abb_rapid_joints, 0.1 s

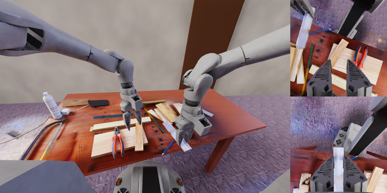R joints 38 -44 -137 -118 -20 42 48, 119 -166 78, -2 -1 -100, -37 93 0, 39. L joints -32 32 133 -95 -28 -8 -62, 211 94 101, -11 -9 -99, -59 81 -1, 65. Base. Camera -240 26 562, 86 1 -51, 0 -100 -1
T_ROB_R: MoveAbsJ [37.7,-44.4,-137.5,-118.1,-20.2,42.4,47.9], vmax, fine, tool0;
T_ROB_R: g_MoveTo 39.1;
T_ROB_L: MoveAbsJ [-31.7,31.7,133.0,-95.4,-27.5,-7.7,-61.6], vmax, fine, tool0;
T_ROB_L: g_MoveTo 65.3;
Set_base [0.0,0.0,0.0];

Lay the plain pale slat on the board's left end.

T_ROB_R: MoveAbsJ [36.1,-39.7,-134.8,-117.7,-19.4,41.6,47.9], vmax, fine, tool0;
T_ROB_R: g_MoveTo 26.6;
T_ROB_L: MoveAbsJ [-29.8,29.7,131.6,-92.2,-30.2,-5.9,-62.1], vmax, fine, tool0;
T_ROB_L: g_MoveTo 67.0;
Set_base [-0.2,0.1,0.0];
